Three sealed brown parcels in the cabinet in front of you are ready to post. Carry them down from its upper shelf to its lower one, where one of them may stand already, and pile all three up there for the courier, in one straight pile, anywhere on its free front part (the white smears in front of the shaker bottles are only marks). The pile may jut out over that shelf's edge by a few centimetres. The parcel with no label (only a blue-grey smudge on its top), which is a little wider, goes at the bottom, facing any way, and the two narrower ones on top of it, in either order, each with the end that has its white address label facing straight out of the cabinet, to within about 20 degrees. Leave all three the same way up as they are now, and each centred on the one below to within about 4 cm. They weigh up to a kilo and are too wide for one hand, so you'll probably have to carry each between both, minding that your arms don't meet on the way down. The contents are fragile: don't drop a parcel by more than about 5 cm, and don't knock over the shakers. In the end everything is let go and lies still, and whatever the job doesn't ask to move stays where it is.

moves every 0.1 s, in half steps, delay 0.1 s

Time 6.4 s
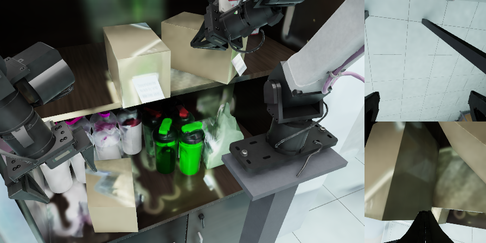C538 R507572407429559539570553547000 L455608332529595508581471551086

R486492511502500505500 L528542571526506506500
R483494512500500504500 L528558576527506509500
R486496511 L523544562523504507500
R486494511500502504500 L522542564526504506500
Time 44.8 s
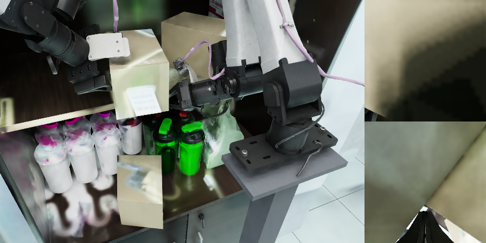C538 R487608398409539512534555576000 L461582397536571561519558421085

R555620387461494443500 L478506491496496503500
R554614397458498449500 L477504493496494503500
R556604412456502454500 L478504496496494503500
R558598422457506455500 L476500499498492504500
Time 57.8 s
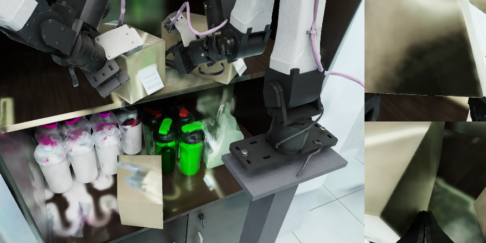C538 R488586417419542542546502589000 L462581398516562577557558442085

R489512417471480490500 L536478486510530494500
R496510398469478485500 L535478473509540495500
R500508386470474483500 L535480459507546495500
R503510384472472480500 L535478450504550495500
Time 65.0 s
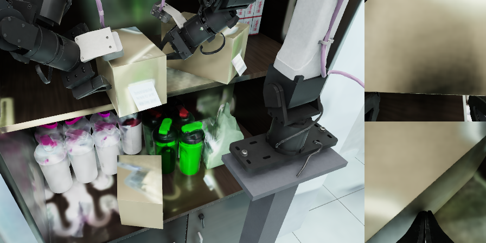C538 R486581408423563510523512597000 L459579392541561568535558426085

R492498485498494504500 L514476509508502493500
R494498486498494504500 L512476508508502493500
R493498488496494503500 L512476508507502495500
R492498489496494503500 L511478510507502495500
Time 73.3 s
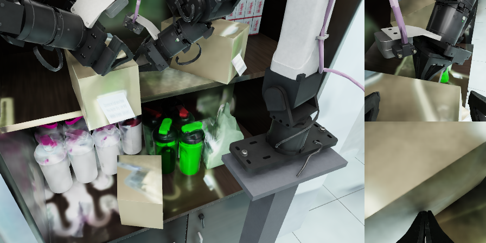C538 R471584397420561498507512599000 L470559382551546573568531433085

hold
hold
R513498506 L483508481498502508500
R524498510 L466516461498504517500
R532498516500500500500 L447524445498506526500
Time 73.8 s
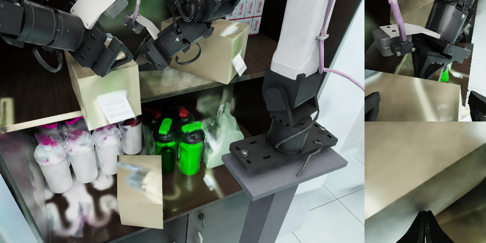C538 R471583398420560498506512599000 L468562380550548572566532432085

R539502521502502496500 L438520441499506530500
R540508517501502494500 L440518446499504529500
R537512520501504489500 L436534453496502531500
R532516525502504487500 L432548458494500535500
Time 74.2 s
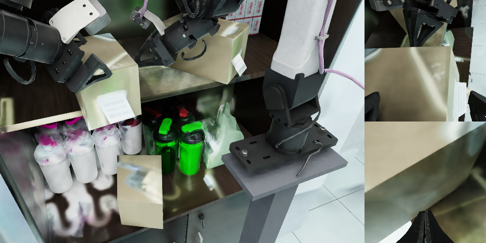C538 R474582403419559501508510599000 L460564372547554570560539430085

R530516526503506486500 L432552462492498534500
R529522523501506485500 L429556477492496534500
R531532518497508483500 L427556489495494533500
R532536516495508482500 L432552498496492531500
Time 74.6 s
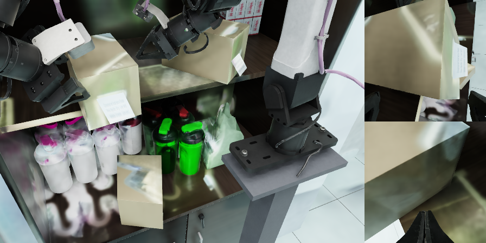C538 R475580408419559504509505599000 L450572368537563568555545429085

R529536510494508484500 L449534526506492525500
R525534503494506484500 L465514554515494519500
R523532498494506486500 L484510557516496512500
R523530498494504486500 L502506550517498506500
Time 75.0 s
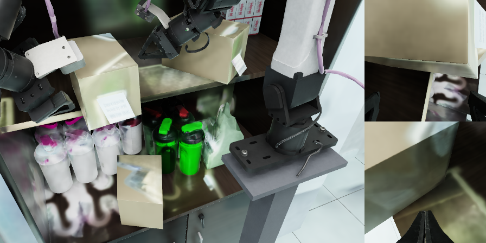C538 R476581409420560506510504599000 L443580372527566570552550431085

R524530496493504488500 L524492543514500503500
R524530496493504488500 L533482543513500502500
R520526496494504490500 L539474543512498499500
R513520495495504491500 L541474540510498498500
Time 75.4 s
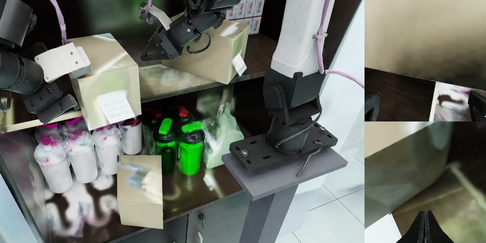C538 R478583409423563506512505599000 L446581376526565571551554433085

R507512495 L540480537507498499500
R505508494 L542478538506498496500
R503504495 L546478538507496495500
R501502494 L546478538507496495500
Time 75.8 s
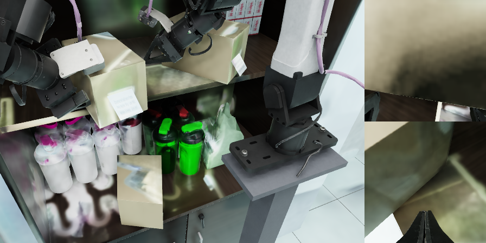C538 R479584409424565506513506599000 L450582380526565571549555432085

R501502494 L540478533507496495500
R500502496 L534476530507496495500
L519476516507498495500
L508476506505498494500
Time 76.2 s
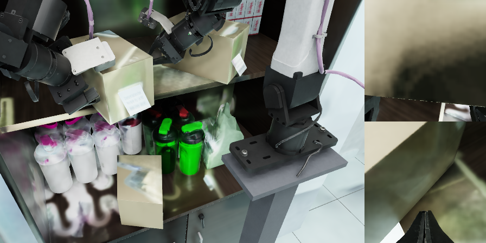C538 R479585409425565506513506599000 L453582383524565572550555433085

L496480503507500495500
L489482499507502495500
L492484498507502495500
L490484502509504495500
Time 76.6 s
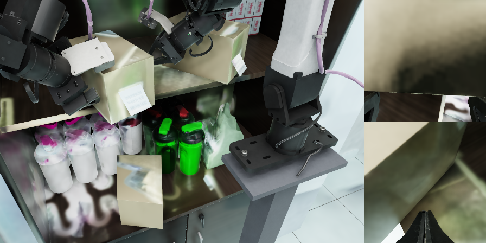C538 R479585409425565506513506599000 L452582382525564572551555434085

L493484505511504496500
L490488506511506496500
L489488508510506498500
L489490508510506498500
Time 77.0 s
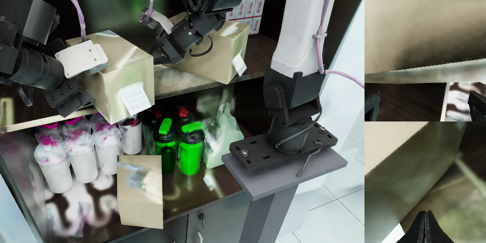C538 R479585409425565506513506599000 L449583383527562574551556434085

L496490505507504499500
L501492503507504499500
L504490502
L504492502
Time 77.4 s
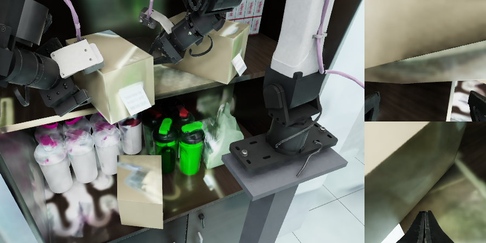C538 R479585409424565506513506599000 L449582383528560575550558435085

L503494499
L503496499
L501496498
L503496499
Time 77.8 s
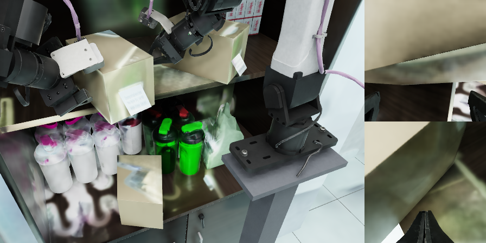C538 R479585409424565506513506599000 L449582383528559575550558435085

L502496501
L502496501
L502496501
L502496501
L502496501
hold
R485494504504500511500 L503500508499498502500
R471490506507500521500 L502504514
R469498500504500520500 L504506520
R470508492500500513500 L507508523496496503500
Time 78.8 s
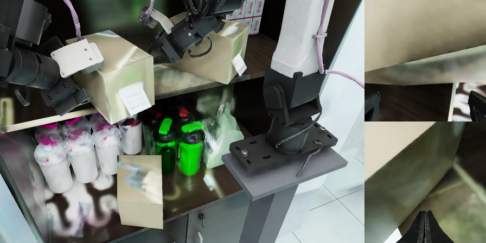C538 R477584409421560508514505599000 L449581384529559576550558436085

R473508487498498508500 L511510523496498503500
R477508482497496505500 L515508520497498501500
R480504481496494505500 L514504516500500500500
R483504481496492505500 L519500516501502498500
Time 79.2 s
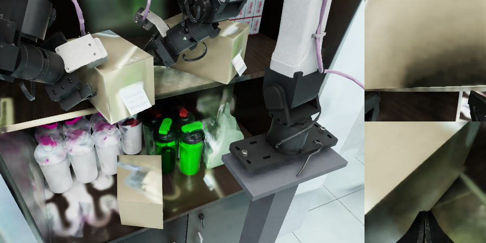C538 R474584407419558507512505599000 L450581387529558576550559436085

R484504474493490505500 L528488520505504494500
R484504470491488505500 L536476522509506491500
R484504470491488505500 L538474523509506491500
R482502469491486505500 L537472525512506490500
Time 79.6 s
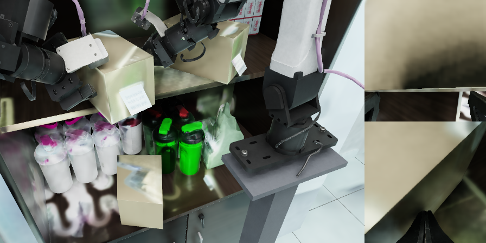C538 R473584407418557506512506599000 L450581387529559576550559436085

R481502466490486506500 L537470525512506490500
R482500464489484508500 L538470523512508490500
R483492461484484510500 L540462522512508490500
R484484459481484511500 L541454520512510490500
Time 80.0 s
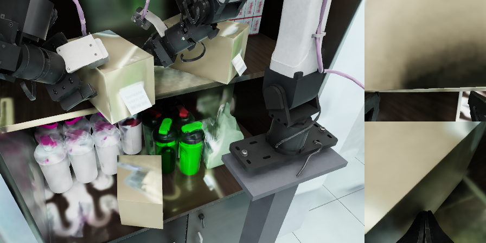C538 R473584407418557506512507599000 L450581387528559576550559436085

R486474455477484515500 L542446518512512490500
R489466454474482516500 L541438516512512490500
R488462456478482518500 L541434516512512488500
R487462463483484516500 L540428517515512487500
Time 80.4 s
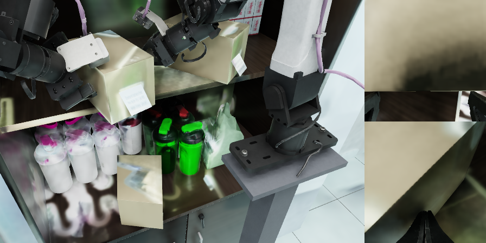C538 R474583405417556503513514598000 L450580386528560575548558435085

R485466471489486514500 L536438518515510487500
R486470478494488513500 L533446518514508489500
R485474480495486511500 L532450520514508489500
R486476484497488512500 L529454518512506490500
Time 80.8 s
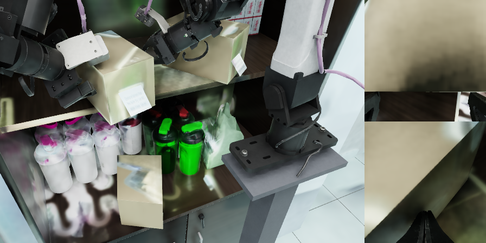C538 R474582405416555502513516598000 L451579386529560574548558434085

R488476488497490510500 L525458517511506492500
R488478488497490510500 L525458517511506492500
R488478488497490510500 L525460517511506492500
R488478488497490510500 L525460517511506492500
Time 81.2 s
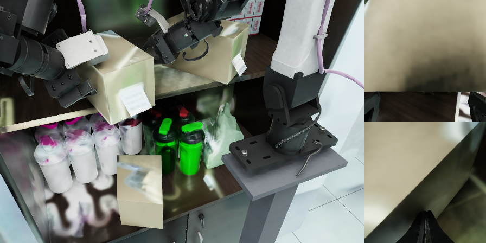C538 R474581405416554502513517598000 L451579386529560574548558434085

R488478488498490508500 L525460517511506492500
R488478488500490509500 L525460517511506492500
R488478488500490509500 L525460517511506492500
R487480489500490509500 L523460516511504492500
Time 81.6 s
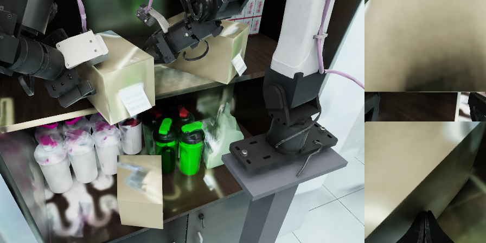C538 R474581405416554502513517598000 L451579386529561574548558434085

R487482489498490508500 L523462516511504492500
R487482489498492508500 L523462516512504490500
R487482489501492507500 L522464515513504491500
R486484491501492507500 L522464515513504491500
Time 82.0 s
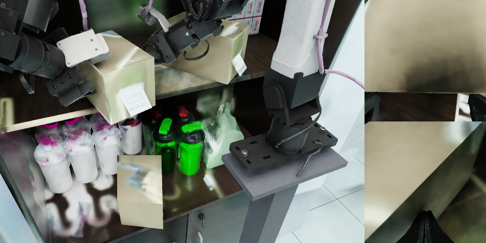C538 R475581405416554501513518598000 L451579386529561574548558433085

R486484491501492507500 L520466514513504491500
R486484491501492507500 L519466516513504491500
R486484491501492507500 L519466516512504490500
R486484491501492507500 L519468516512504490500
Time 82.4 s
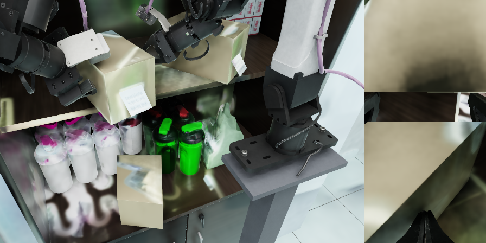C538 R475581405416554501513518597000 L451578386529561574548558433085

R486484491503492508500 L519468516513504491500
R486484491503492508500 L517468515512504490500
R486484491503492508500 L517468515512504490500
R486484491503492508500 L519468516511504492500
R486484491503492508500 L517468515511504492500
R486484491503492508500 L517468515511504492500
R486484491503492508500 L517468515513504491500
R486484491503492508500 L517468515513504491500
R494488495502492505500 L510476507510504494500
R501492498500494504500 L502482501507502495500
R505496503501496503500 L495488497504502497500
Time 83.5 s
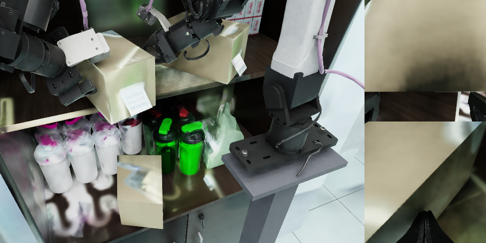C538 R475581405416554501513519597000 L451577386529561574548558434085

R511500505502498501500 L486500491500500500500
R511502510496504500500 L479514488
R513506515488510497500 L470526488496496505500
R511514514478520496500 L465536490495492506500
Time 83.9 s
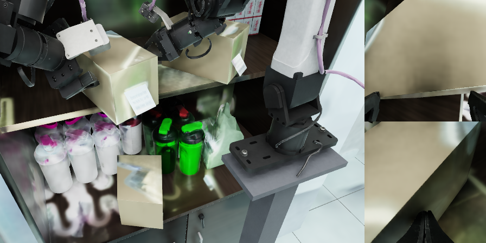C538 R476579405414552500512520597000 L453573386534557575547559434085

R509520513468528493500 L461544492494490508500
R509526513460532491500 L457550492490488511500
R508530515458536491500 L455554496490488511500
R506532514456538490500 L454556498490486511500
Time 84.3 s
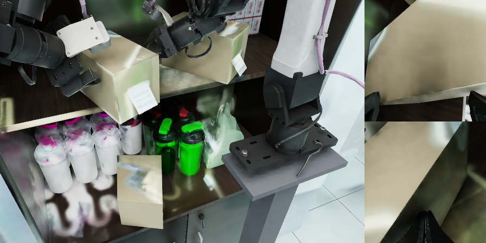C538 R476579406414551499520535591000 L454572387535555576546561435085

R506536516455538487500 L456560499490486511500
R506540516455540487500 L453564501489486513500
R506542516454540484500 L452566503489484513500
R505546513453538486500 L449568504489484513500
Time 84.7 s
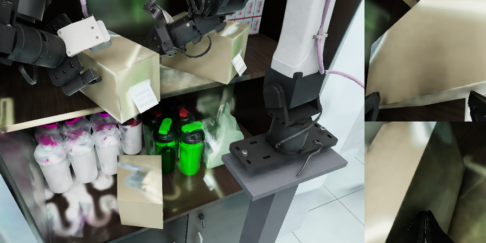C538 R476579407414551502532552579000 L455571388536553576545562436085

R505548512452538485500 L448570506489482514500
R505550509452538484500 L446572505489482514500
R505552507452536484500 L445574504489482514500
R499550502461530483500 L448574506486480515500
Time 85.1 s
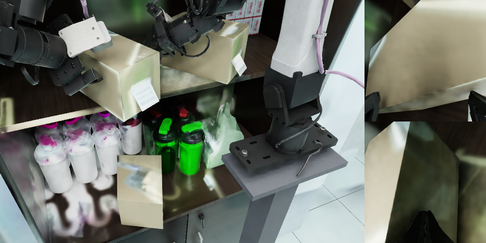C538 R475580409415552504543566562000 L455572389537552577545563437085

R495548496470524483500 L452576508486480515500
R489542477477510489500 L468562511488484512500
R480536459481498493500 L484548514493490505500
R475530446481488498500 L496534513496496503500
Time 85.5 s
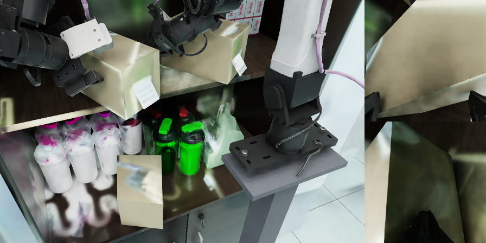C538 R474580411416553508548570553000 L455573390536552577545563437085

R471524432479480501500 L507524512498500499500
R488526429478486500500 L520526514496506503500
R506526429477492498500 L532526516496512505500
R523526429477498498500 L546528520493516505500
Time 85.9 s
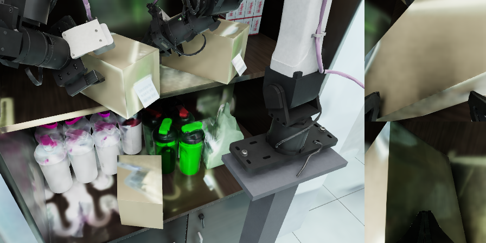C538 R474580412415553509549569553000 L456573390537553576542564435085

R537524429475502497500 L558530522493520505500
R500500500500500500500 L500500500500500500500
R500500500500500500500 L500500500500500500500
R490506493 L487500498
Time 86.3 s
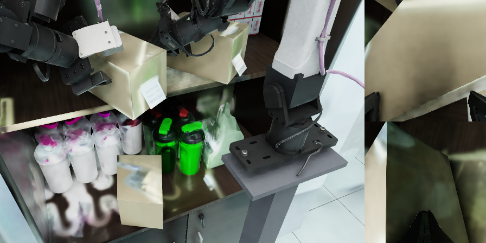C538 R478577412415551513550570551000 L460573391541555573535564432085

R498518486 L486506497
R501520485495498496500 L486508497499494497500
R501520485495500496500 L486508497498494499500
R507522495495500496500 L478508487499494497500
R514524503495500496500 L469510476498494499500
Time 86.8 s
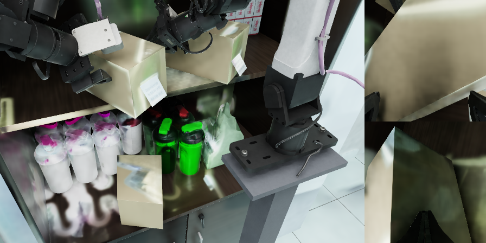C538 R477577412415551513549570551000 L460572390542555573535564432085

R522526511495500496500 L462510468498494499500
R528528520496500494500 L453524464495492502500
R523534522507496490500 L450556471488484505500
R519540525519494483500 L450588475480476508500
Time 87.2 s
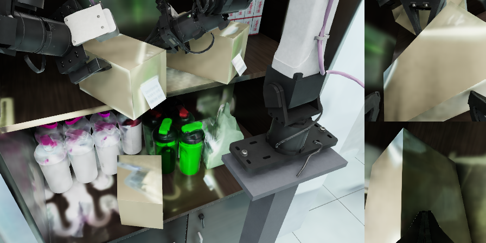C538 R478577411413548508544572553000 L461562388548542577539569439085

R518548527531492477500 L450616480472468511500
R518554527538490472500 L444634482468462511500
R519554525530496475500 L443638481465466516500
R520550523520502477500 L443638479464472520500
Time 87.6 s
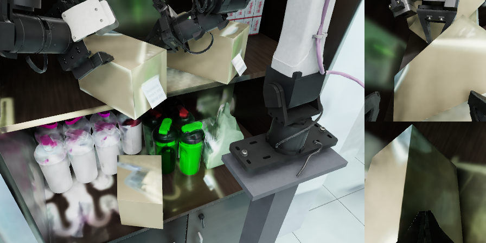C538 R477577412413549506539562568000 L462560389546534582548569445085

R523548522511508478500 L440640473460476523500
R523546522505512480500 L438642472458478526500
R523546522501514480500 L439642470458480526500
R523546522501514480500 L439642470458480526500
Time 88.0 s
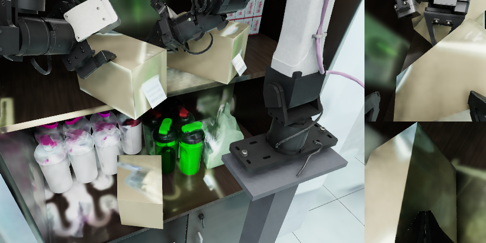C538 R477578412413549506538559571000 L462560390545532584550568447085

R523542522501514480500 L442640468457482528500
R520528523503514484500 L447636467456484530500
R518524522504514487500 L447636467456486532500
R517522519503512488500 L448638466456486532500
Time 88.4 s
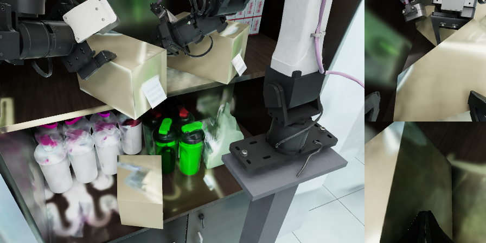C538 R478581412415552506541558571000 L461560390544530585553567449085

R514520516503510490500 L450634467456488532500
R513518511500508491500 L450634467456488532500
R510516507499506493500 L450632467455488534500
R500500500500500500500 L500500500500500500500
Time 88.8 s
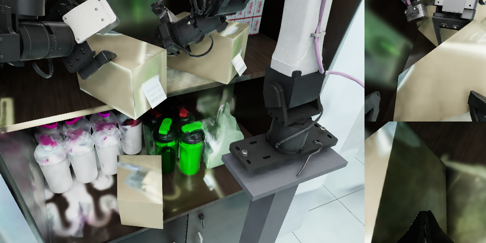C538 R478581414416554509544556570000 L461560390544529585554567449085

R500500500
L498508499
L496510498
L495510497
